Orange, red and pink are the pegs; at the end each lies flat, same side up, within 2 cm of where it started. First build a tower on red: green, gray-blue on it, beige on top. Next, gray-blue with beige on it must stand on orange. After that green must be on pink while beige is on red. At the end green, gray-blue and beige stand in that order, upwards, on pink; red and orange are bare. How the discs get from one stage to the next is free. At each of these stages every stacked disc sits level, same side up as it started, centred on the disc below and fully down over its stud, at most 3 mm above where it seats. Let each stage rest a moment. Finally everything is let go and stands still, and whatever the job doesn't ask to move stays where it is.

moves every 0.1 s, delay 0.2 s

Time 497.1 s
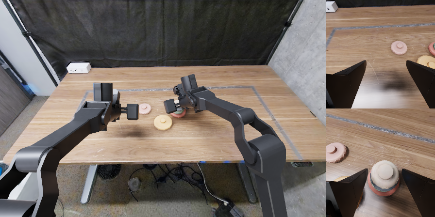C546 R520644390474571565593500537065 L455626364502565576600501496074

R500497500
R499488499
R501479498
R503476493500500500516
R505480488500500501516
R503492490500500500507
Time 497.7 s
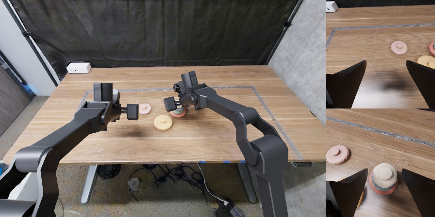C546 R520639390474571565593500537070 L455626364502565576600501496074

R501498497
hold
hold
hold
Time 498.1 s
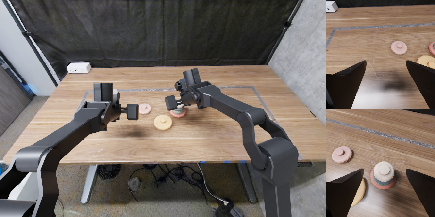C546 R521635387474571566593500537081 L455626364502565576600501496074

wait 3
R498506505
R496513510
R496524509
R498532506
R499526503
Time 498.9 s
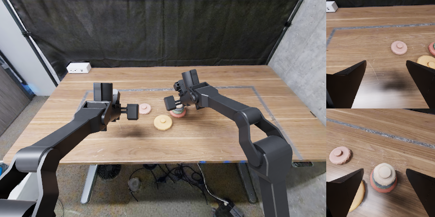C546 R520639389474571566593500537081 L455626364502565576600501496074

R500519501
R500508500500500501469
R500504500499500501469
R500501500499500500483
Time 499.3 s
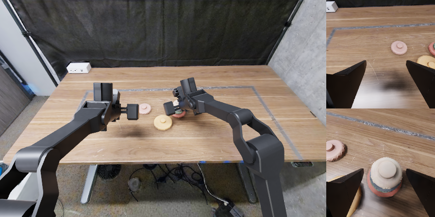C546 R519648390474571566593500537081 L455626364502565576600501496074

R500499500500500500493
R500500500500500500493
R500501500500500500493
R500494499
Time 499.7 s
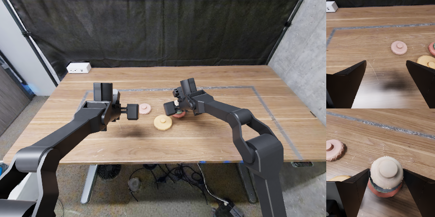C546 R520648390474571565593501536058 L455626364502565576600501496074

R500487499
R499482490500497500490
R496480481501494500490
R492497467500490500490
R490513459500488500504
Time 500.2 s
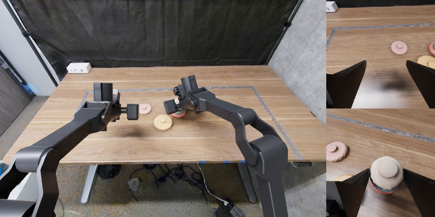C546 R519643388473571565593501538057 L455626364502565576600501496074

R493518468500490500500
R496514481500493500490
R499506493
R500502497
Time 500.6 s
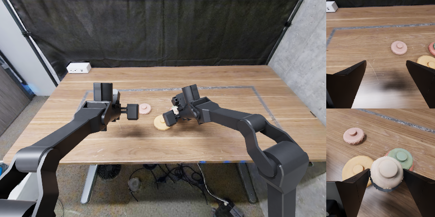C546 R516647375464571560586501551057 L455626364502565576600501496074

R500499499500500500504
hold
R501500500500500500490
hold
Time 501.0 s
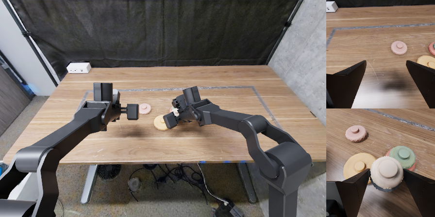C546 R516648374463571560585501552057 L455626364502565576600501496074

hold
R500500500500500500504
hold
R500500500500500500490
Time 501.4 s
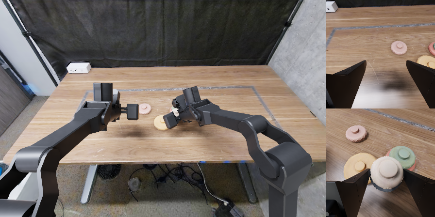C546 R516647374463571560585501552057 L455626364502565576600501496074

hold
hold
R499500500500500500504
hold
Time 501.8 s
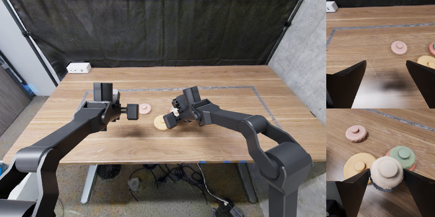C546 R516648374463571560585501552057 L455626364502565576600501496074

R500500500500500500490
hold
hold
R492500499500500500504
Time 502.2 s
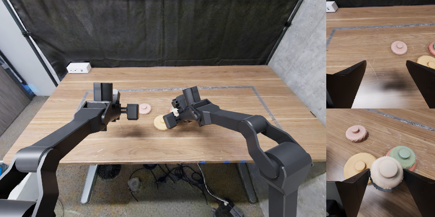C546 R516648374463571560585501552057 L455626364502565576600501496074

R483499497
R470499496500500500490
R464501495
R469503496
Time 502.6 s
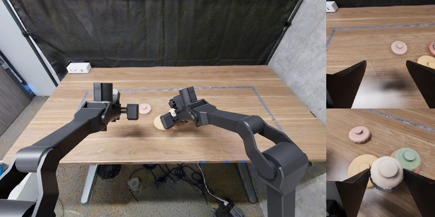C546 R511647373463571560585501552057 L455626364502565576600501496074

R477503497500500500504
R489504499
R495505499500500500490
R498506500
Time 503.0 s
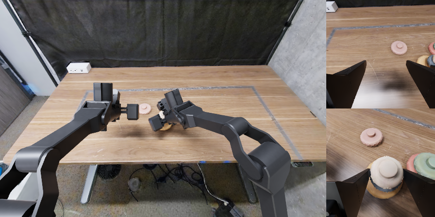C546 R501649371463571559585500553057 L455626364502565576600501496074

R501508501
R500508500500500500504
R499507500
R499505500500500500490
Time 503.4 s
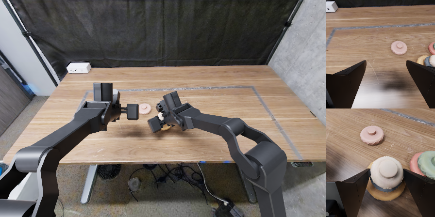C546 R499651371463571560585500552057 L455626364502565576600501496074

hold
hold
R500501499499500500504
hold
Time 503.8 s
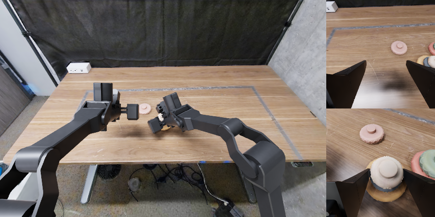C546 R499653371463571560585500552057 L455626364502565576600501496074

R499501499500500500490
hold
hold
R500501499500499500504
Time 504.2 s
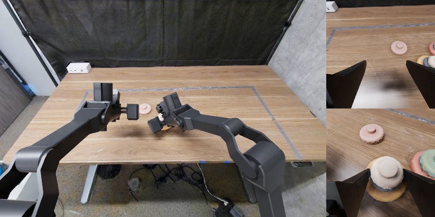C546 R499653371463571560585500552057 L455626364502565576600501496074

hold
R499500499500500500490
hold
hold
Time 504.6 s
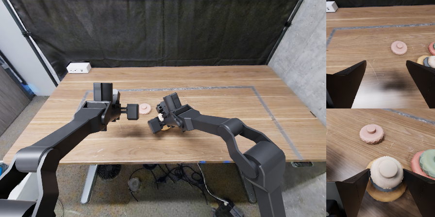C546 R499653371463571560585500552057 L455626364502565576600501496074

R500501500500500500504
hold
R500500500500500500490
hold
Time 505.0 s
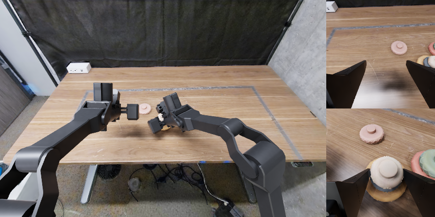C546 R499653371463571560585500552057 L455626364502565576600501496074

R500500500500500500518
R500500500500500500519
R500500500499500500514
hold
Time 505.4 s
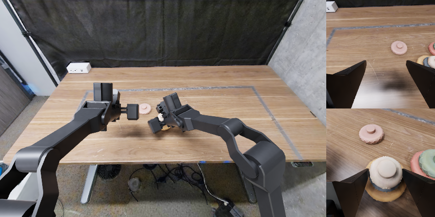C546 R500653371463571560585500552070 L455626364502565576600501496074

hold
hold
hold
R500491500
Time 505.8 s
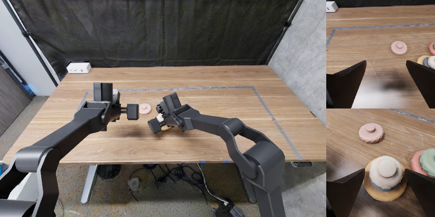C546 R500653371464572560586500552076 L455626364502565576600501496074

R501484499
R511470496501502501500
R521462494502505501500
R536463489502509501500
R548465485501511501500
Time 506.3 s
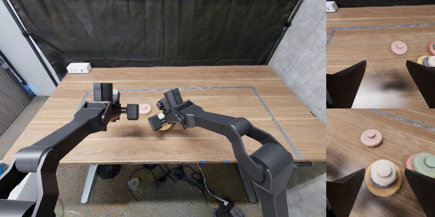C546 R501647371464571560586500551076 L455626364502565576600501496074

R556473483501511501500 L508502503500501500500
R559477482502511500500 L516502506500503500500
R561484482502511500500 L533505512499506500500
R561487482502511501500 L545507518499508500500
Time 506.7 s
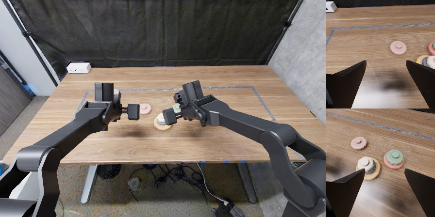C546 R521631365472569567593501538076 L457627365503565576600501495074

R562493481502512501500 L556510521498510500507
R562495481502512500500 L559510523498510500507
R556499482502510500500 L561511524498511501507
R549501485502508500500 L562512523498511501500
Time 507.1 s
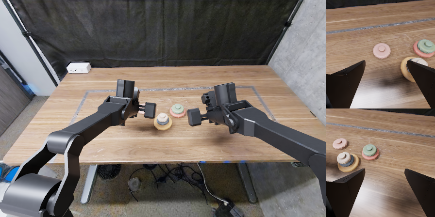C546 R546626358484567573598501521076 L476630372512567573598501483080

R534502489502506500500 L561516523498511501500
R522503493501504500500 L560517523498511501500
R509502497 L554517521498510500500
R503501499 L548518518498509501500
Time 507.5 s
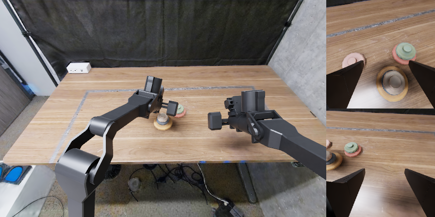C546 R564626352492565576599501511076 L501636381522569569595501468084

L532515513499506500500
L521511508499504500500
L509505503
L503500502
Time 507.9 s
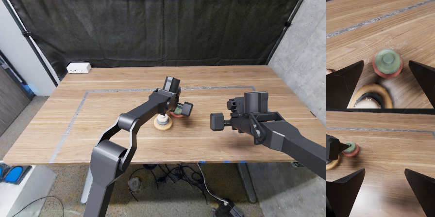C546 R565626352492565576600501510076 L518643387529571564591501458084

hold
hold
hold
hold
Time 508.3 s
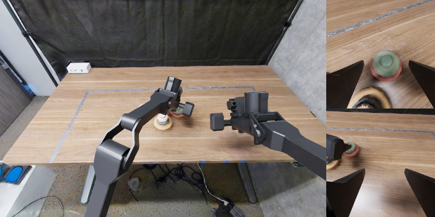C546 R565626352492565576600500510076 L519644387529571564590501457084

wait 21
L502503504
L504507509
L504514509
L503518507
L502517504
L501514501
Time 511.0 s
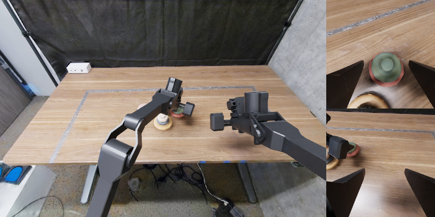C546 R565626352492565576600500510076 L520648390529571563590501457084

L500507500501500501471
L499503500501500500471
L500501500500500500484
L500501500500500500492
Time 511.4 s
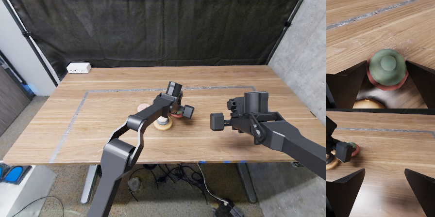C546 R565626352492565576600500510076 L521652390530571564590501457067

L500499501500500500492
L500501500500500500492
L499494500
L499488499
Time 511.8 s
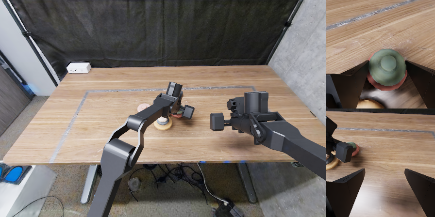C546 R565626352492565576600500510076 L521652390530571564590501457063

L491483499500495500490
L483479500500490500490
L462488499500480500490
L446496498500472499490
